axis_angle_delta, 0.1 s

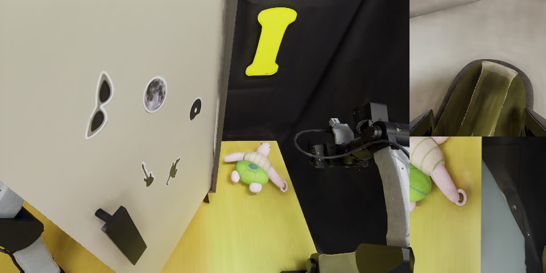R 275 -445 297, 44 0 -90, 1 -100 1, 98. L 405 170 378, 73 -28 -62, -36 -93 0, 68. Camera -118 -27 819, 70 -4 -72, -4 -100 2

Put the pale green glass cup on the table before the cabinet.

left position: 0.2 0.1 0.0; rotation: -0.98 -0.19 0.10 0.1; gripper: 2.6
